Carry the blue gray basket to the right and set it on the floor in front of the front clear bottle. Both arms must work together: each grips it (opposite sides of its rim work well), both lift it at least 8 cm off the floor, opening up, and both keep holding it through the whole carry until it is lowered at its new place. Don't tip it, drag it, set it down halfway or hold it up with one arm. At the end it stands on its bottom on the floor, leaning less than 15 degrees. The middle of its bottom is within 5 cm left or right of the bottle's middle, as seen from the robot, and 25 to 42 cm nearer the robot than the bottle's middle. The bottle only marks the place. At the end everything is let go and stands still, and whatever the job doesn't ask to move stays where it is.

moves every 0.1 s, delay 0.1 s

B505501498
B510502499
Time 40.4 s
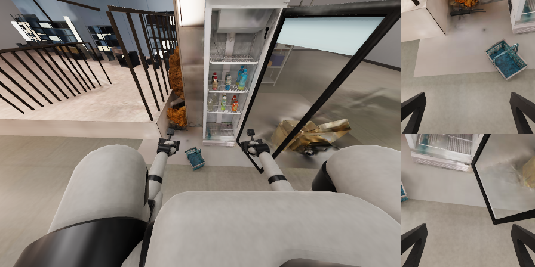C545 R589660380517569571597475501089e575603266 L445658382488567573598522497089e454603266

B514503500
B517504500
B518505500
B519505500
B519505500
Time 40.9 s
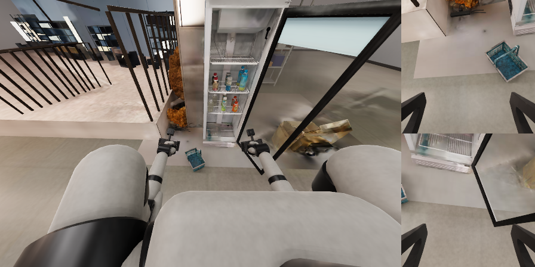C545 R589660380517569571597475501089e575603265 L445658382488567573598522497089e454603265

B519505500
B519504500
B519504500
B519504500
B519505500
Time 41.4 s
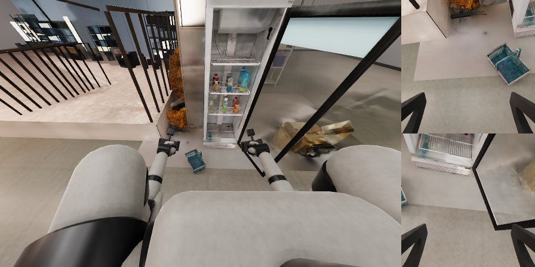C545 R589660380517569571597475501089e575603265 L445658382488567573598522497089e454603265

B518505500
B518505500
B518505500
B519504500
B519504500
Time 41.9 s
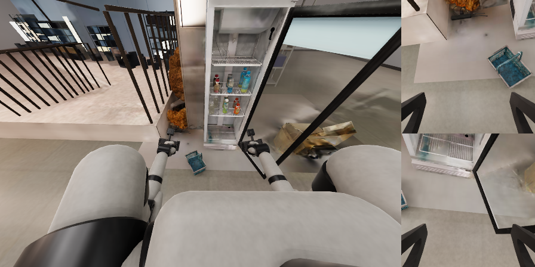C545 R589660380517569571597475501089e575603265 L445658382488567573598522497089e454603265

B519504500
B519505500
B518505500
B518505500
B518505500
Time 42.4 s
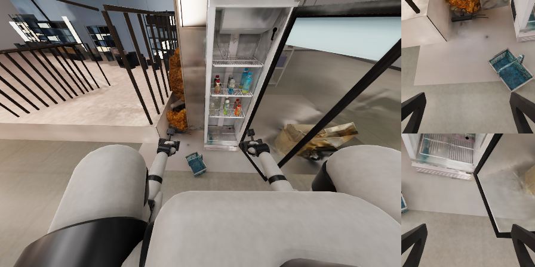C545 R589660380517569571597475501089e575603265 L445658382488567573598522497089e454603265

B519504500
B519504500
B519504500
B519505500
B519505500
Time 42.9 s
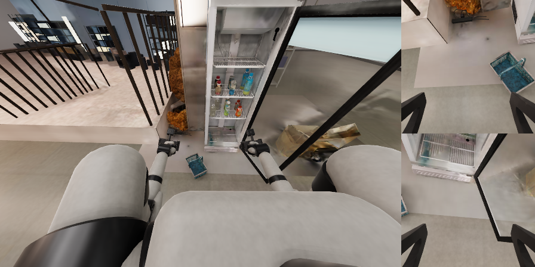C545 R589660380517569571597475501089e575603265 L445658382488567573598522497089e454603265

B519505500
B519505500
B518505500
B518505500
B518504500
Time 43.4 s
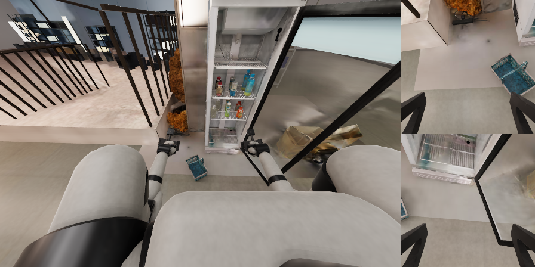C545 R589660380517569571597475501089e575603265 L445658382488567573598522497089e454603266

B519504500
B519504500
B519505500
B519505500
B519505500
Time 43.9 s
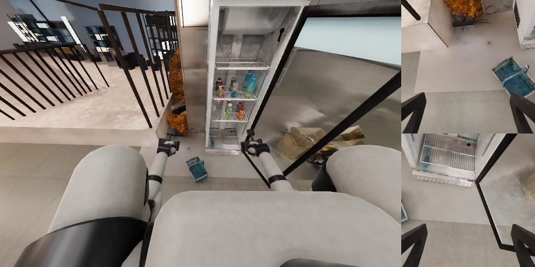C545 R589660380517569571597475501089e575603265 L445658382488567573598522497089e454603265

B519505500
B518504500
B518504500
B518504500
B519505500
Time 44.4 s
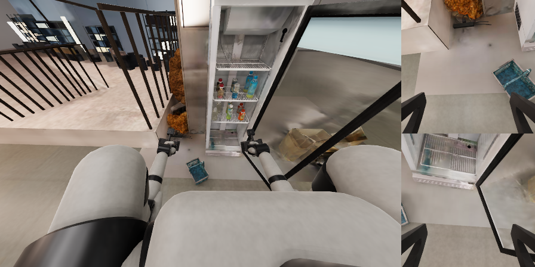C545 R589660380517569571597475501089e575603265 L445658382488567573598522497089e454603266

B519505500
B519505500
B519505500
B519504500
B519504500
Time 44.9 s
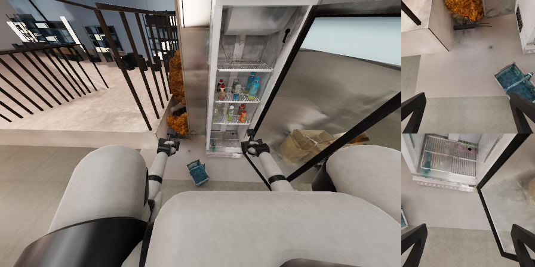C545 R589660380517569571597475501089e575603265 L445658382488567573598522497089e454603265

B518504500
B518505500
B518505500
B519505500
B519505500
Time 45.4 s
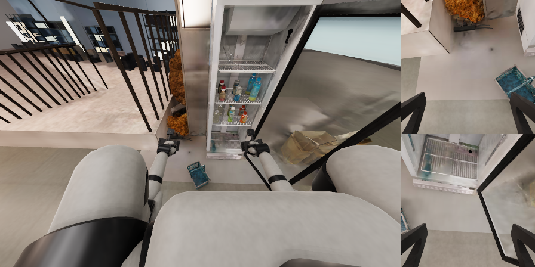C545 R589660380517569571597475501089e575603265 L445658382488567573598522497089e454603265

B519505500
B519504500
B519504500
B519504500
B518505500
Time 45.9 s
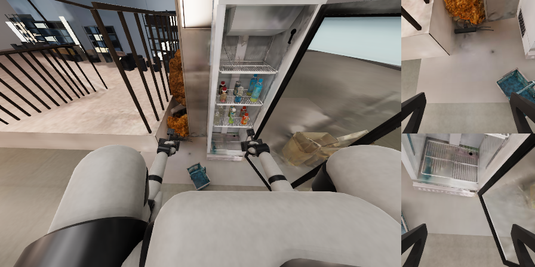C545 R589660380517569571597475501089e575603265 L445658382488567573598522497089e454603265

B518505500
B518505500
B519505500
B519504500
B519504500
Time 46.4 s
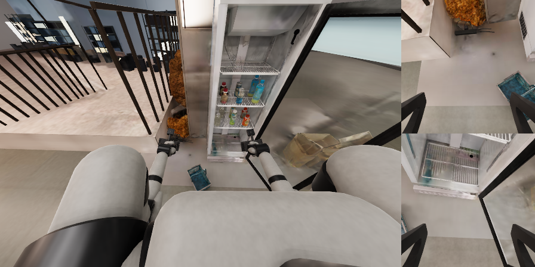C545 R589660380517569571597475501089e575603265 L445658382488567573598522497089e454603265

B519504500
B519505500
B519505500
B518505500
B518505500
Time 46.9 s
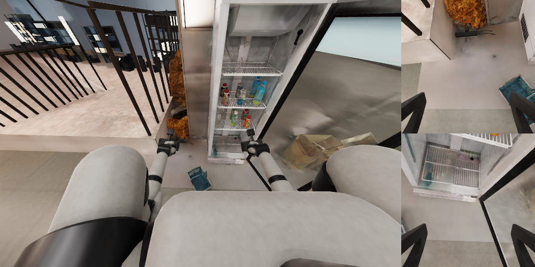C545 R589660380517569571597475501089e575603265 L445658382488567573598522497089e454603265

B518504500
B519504500
B519504500
B519505500
B519505500
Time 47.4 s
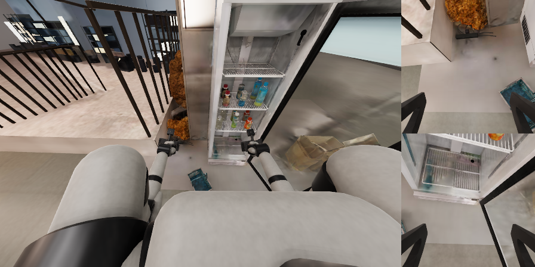C545 R589660380517569571597475501089e575603265 L445658382488567573598522497089e454603265

B519505500
B519505500
B518505500
B518504500
B518504500
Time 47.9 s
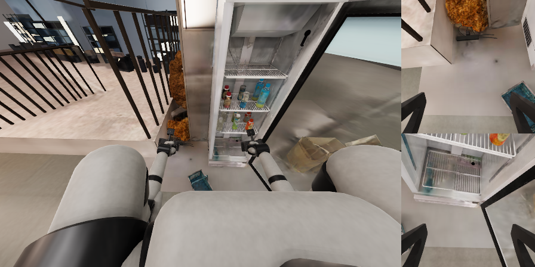C545 R589660380517569571597475501089e575603265 L445658382488567573598522497089e454603265

B519504500
B519505500
B519505500
B519505500
B519505500
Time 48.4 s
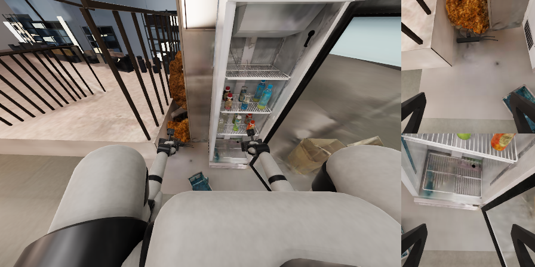C545 R589660380517569571597475501089e575603265 L445658382488567573598522497089e454603265

B519504500
B518504500
B518504500
B518505500
B519505500
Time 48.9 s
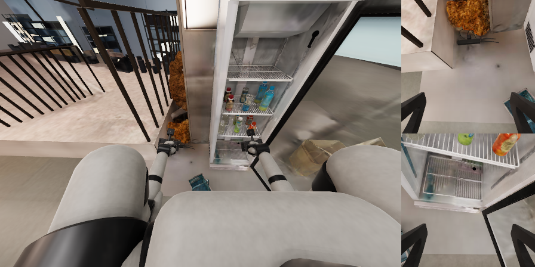C545 R589660380517569571597475501089e575603265 L445658382488567573598522497089e454603266

B519505500
B519505500
B519504500
B519504500
B518504500
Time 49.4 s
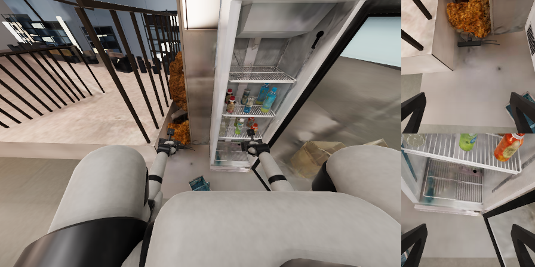C545 R589660380517569571597475501089e575603265 L445658382488567573598522497089e454603265

B518505500
B518505500
B519505500
B519505500
B514503500
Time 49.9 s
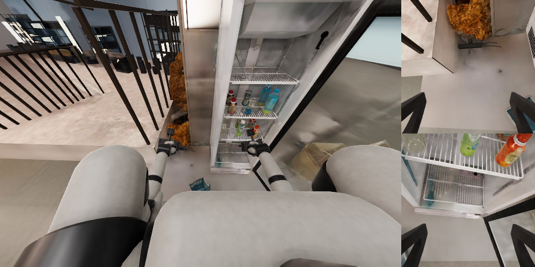C545 R589660380517569571597475501089e575603265 L445658382488567573598522497089e454603265

B509502500
hold
hold
hold
hold
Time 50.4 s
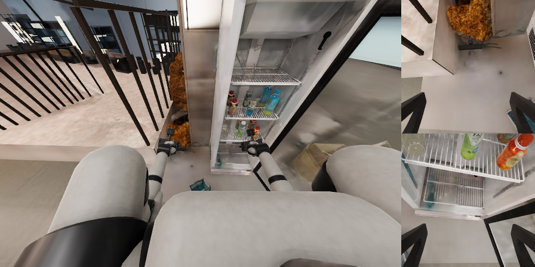C545 R589660380517569571597475501089e575603265 L445658382488567573598522497089e454603266

R489505492498497501469 L507506500496499499469
R477511483497495502469 L514512500491498497469
R480511485497495502482 L512508501493499498482
R481515482496495502500 L514505504494499498500
R478514481496494502500 L514512501491498497500
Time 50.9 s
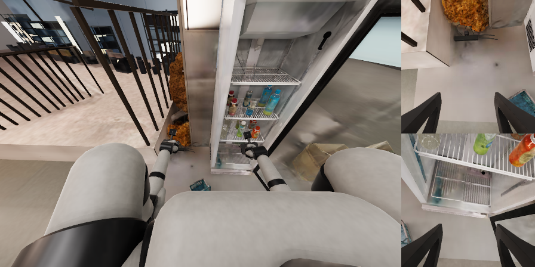C545 R582663376512571569597477507057e575604261 L448662381488574567598519496056e457602269

R470514480496493504500 L519514501490498497500
R470519477495493504500e495506485 L520512503491498497500e520494520
R473518477495494503500e496505485 L519512503491498497500e521493522
R473516478495494502500 L519512502491498496500
R471514478496493503500 L518511502490498496500
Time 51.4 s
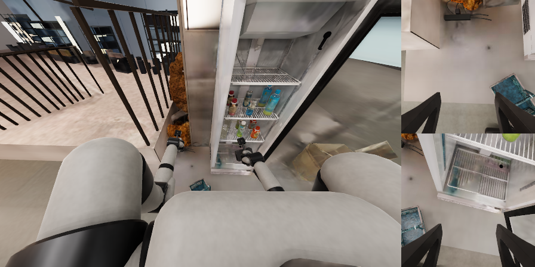C545 R569670366501576565597483518057e574606255 L457670381490585552599514497057e464599279

R472513478496493503500 L518509503490498496500
R474513478496493502500 L517506504491498497500
R473512478495493503500 L518506504491498497500
R473511478495493502500 L519507503490498497500
R476509480496494502500 L518504505492499497500
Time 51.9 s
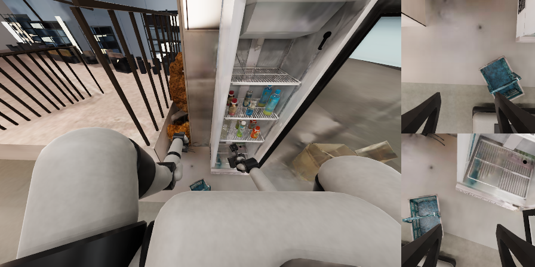C545 R554676356489580559594489531057e575608250 L465678379493594532600508500057e472589293

R475511480496494502500 L521499506495500496500
R487507487498496501500 L519498510496500497500
R483509485497495502500e507529491 L521505505494500497500e512515510
R489509490498497501500e508536493 L511508505493499499500e506520510
R490513490498498501500e507535495 L505508506495499499500e503520509
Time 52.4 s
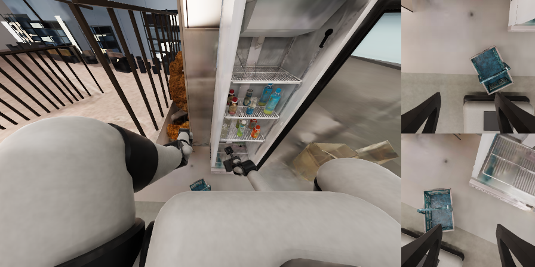C545 R546674350483582555592493538057e575607247 L472675379497597525600503500057e478577302

R485516487498496501500e507535495 L508511504495498498500e504522508
R487514489498497501500e507535496 L507510504495498499500
R482517484497496502500e505535496 L512513502495499498500
R490513490498497501500e506535498 L508510505495500499500
R487518489497497502500e505535498 L508515502496499499500
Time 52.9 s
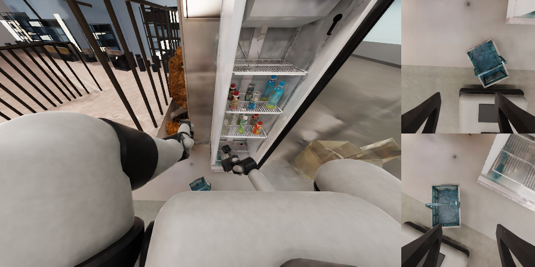C545 R539664344479583551590496544057e577607245 L475664380498599516600501502057e480571305

R493515493e505535500 L505513504495499499500
R488519491498497501500e505535500 L508516501496499498500
R491513495e505535502 L505512504496499499500
R493523494e504535501 L506522501
R498517499e505535502 L503518503497500500500
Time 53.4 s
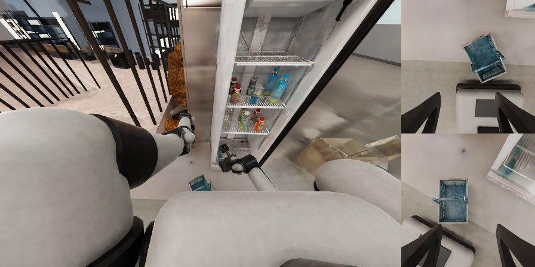C545 R535657341476584548589499546057e578606244 L477657381499599512600500503057e480567307

R497526496499499501500e505535502 L504525502497500499500
R496533498e504535502 L503532502500500499500
R498527499e504535503 L502527502498499500500
R498530499e503536503 L501531501
R498525501e503535503 L501529501
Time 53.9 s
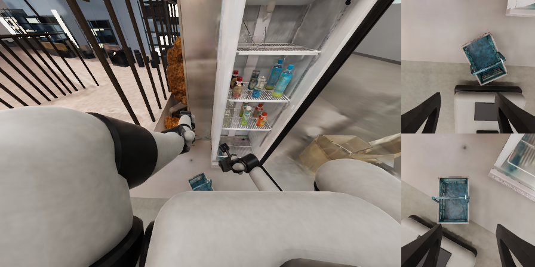C545 R535656340475585547588500547057e579606245 L478656380500599510600500503057e481566307

R499534500e503536502 L501534501500500500500
R499525499e504535503 L500525502498500500500
R499529499e504535502 L500529502
R499526501e503535503 L501527502
R500534500e502536502 L502534502
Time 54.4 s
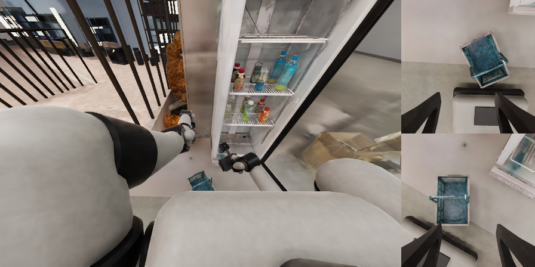C545 R534655340475585547588500547057e580606245 L478655380500600510600499504057e481566308

R499540500e502536501 L502539500500500500500
R500529499e503536502 L501529502498500500500
R499521499e503536503 L501524500
R499526501e503536502 L501529501
R500539500e502536501 L501537502
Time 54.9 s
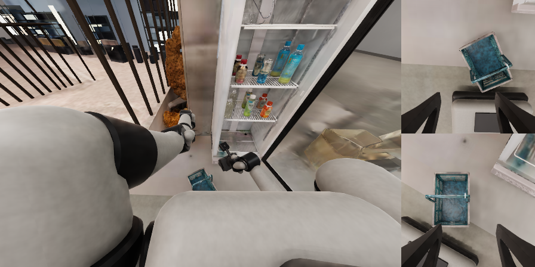C545 R534654340475584547588500547057e580605245 L478654381500600510600499504057e481566308

R500536499e502536501 L501535501
R500536499e502536501 L501538498499500500500
R499525499e503536502 L501527501498500500500
R499529499e503536502 L501531500
R499528499e503536502 L501529501
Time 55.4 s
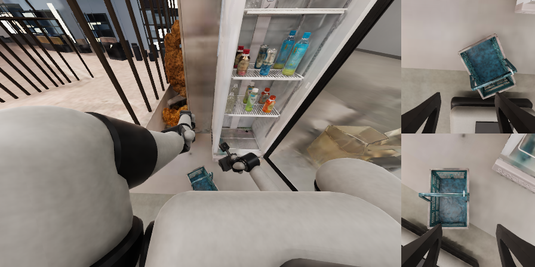C545 R534655341475584547588500547057e580605245 L478655380500600510600499504057e481566308

R500535499e502536501 L501535502
R499540499e502536501 L501539500500500500500
R499529499e502536502 L501529501498500500500
R499522498e503536502 L501524500497500500500
R499527500e502536502 L500529501
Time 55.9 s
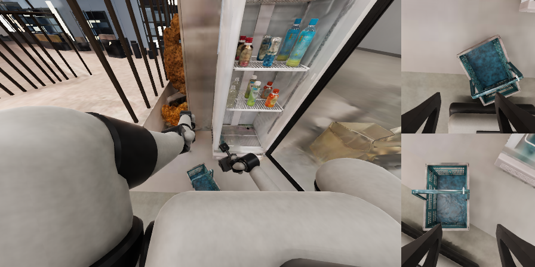C545 R534654340475584547588500547057e580605245 L478655380500600510600499504057e481566308

R500539500e502536501 L501537503
R501536499e502536501 L501535501
R500536499e502536501 L501538498499500500500
R499524500e502536502 L501527500497500500500
R500529500e502536502 L501531500
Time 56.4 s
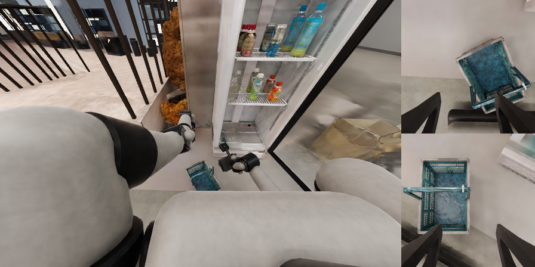C545 R534656340475585547588500547057e580605245 L478655381500599511600499503057e481566308

R499527500e502536502 L501529501
R500535500e502536501 L501535502
R500540500e502536501 L501539501501500500500
R500529499e502536501 L501529502498500500500
R499522499e502536502 L501524500497500500500
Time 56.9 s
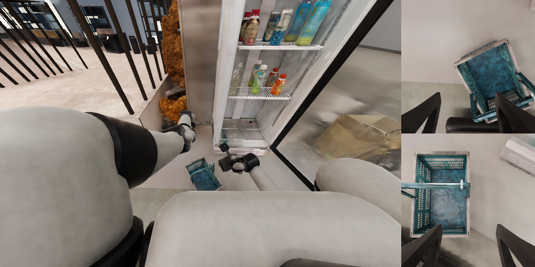C545 R534656340475585547588500547057e580605245 L478655381501599511600499503057e481566308

R499527500e502536502 L501529501
R500539500e502536501 L501537501500500500500
R501529499e502536502 L501528501498500500500
R500521499e503536502 L501524500
R499527500e502536502 L501529501
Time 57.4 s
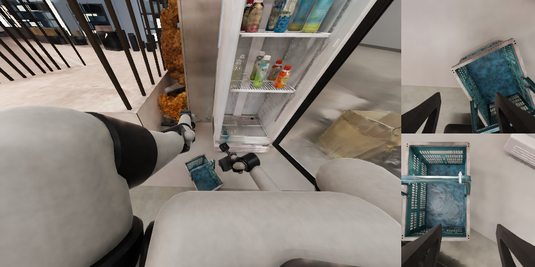C545 R534655340475585547588500547057e580605245 L478654380500600510600499504057e481566308

R500539500e502536501 L501537502
R501536499e502536501 L501535501
R500536499e502536501 L502538500
R500536500e502536501 L502538499500500500500
R500526500e502536502 L501528500498500500500
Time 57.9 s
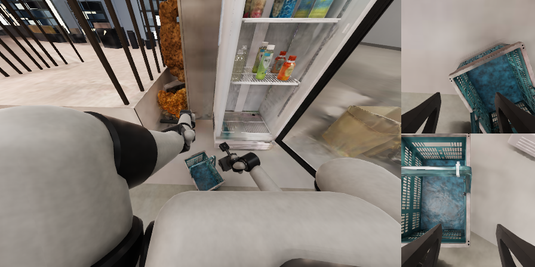C545 R534656341475584547588500547057e580605246 L478655381501599511600499503057e481565308

R500523499e502536502 L500525500
R499515500e502526502 L500516502
R500518499e502526502 L501517502
R500517502 L501518502
R501519501 L501518500
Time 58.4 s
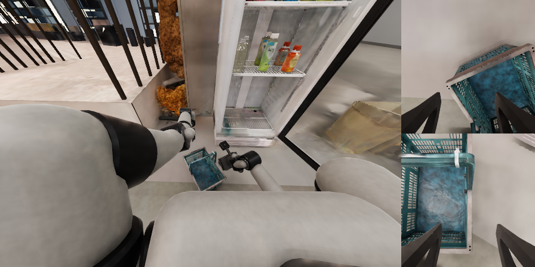C545 R534652340474584547588500547057e581604246 L478651381500600509600499503057e481563308

R501516500 L501515499
R501512500 L501512499
R501511500 L501513500
R500510500 L501511500
R500510501 L501512500
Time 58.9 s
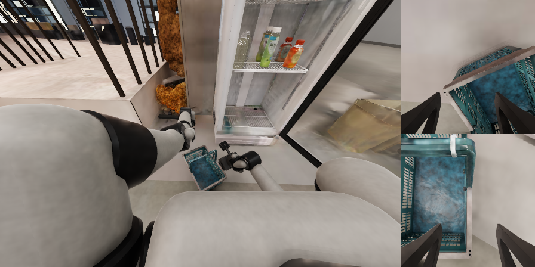C545 R534652340475585547588500547057e581604246 L478652381500600509600499504057e481564308

R501510500 L500511499
R501507501 L500508499
R501503500 L501504499
R501502500 L501502500
R501502500 L501502500
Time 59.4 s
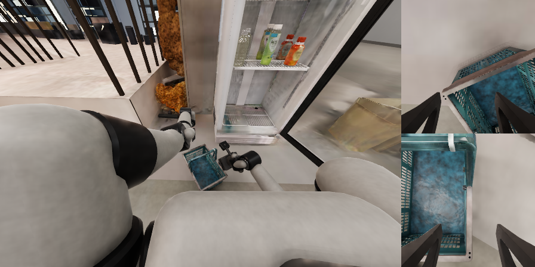C545 R534652340475585547588500547057e581605246 L478652381501600509600499503057e481569305

R501502500 L501502499
R501502500 L501502499
R501502500 L500502500
R501502500
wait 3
R500503500 L500503501508500500500
R500505500 L500505501516500501500
R500507500 L504511495521499499500e509589439
R500507500 L505518486521500498500e507574438
R499506499 L501519483514507498500e489549453
R499504499 L497514487507514499500
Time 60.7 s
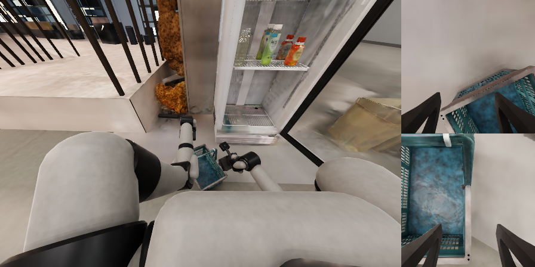C545 R534654340475585547588500547057e581605246 L480654381502593537600499499057e480592289

R500504499 L493506495505517500500
R500505499 L492502499506518500500
R500507499 L495505496505519500500
R500508498 L494505495505518500500
R499508497 L495507495504518499500
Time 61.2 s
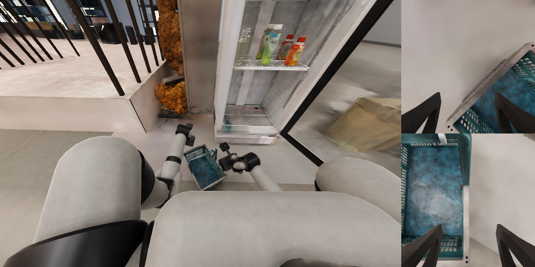C545 R535656341475584548588500547057e581605246 L479655380515589543595499470057e466599280

R499508497500499499500 L495507495503519499500
R498509497 L496506495503519499500
R498510497 L496504497503519499500
R498510498 L496504498502520499500
R498510497 L496506497502520500500
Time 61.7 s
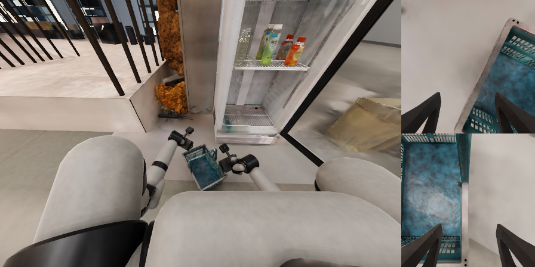C545 R535659341476584548588499547057e581605246 L479659377532586540580499439057e452597276

R497511496 L495508496501519500500
R497511497 L496509495500519500500
R498513497 L496508497500519501500
R498512497 L495508498501519501500
R497518497 L496514500501512501500
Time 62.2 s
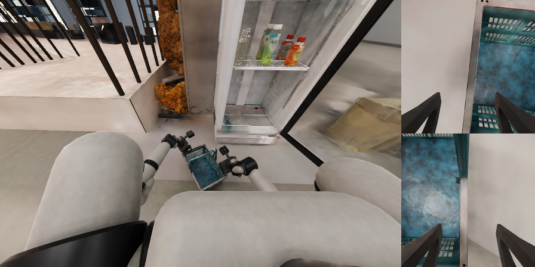C545 R536664340476585548588498547057e581605245 L480664375547584526551499414057e445592278

R496522497 L496519501500504501500
R496522497 L500518501
R495516498 L503512503
R495509499 L499504506
R495507499 L497503506
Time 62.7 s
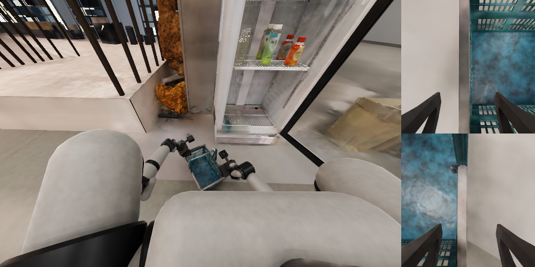C545 R536673340477585547588498547057e580605245 L479673373547585523548497412057e448591281

R495507499 L499504506
R496509499 L498505504
R496508499 L499505504
R495508499 L498504505
R495508499 L498505505
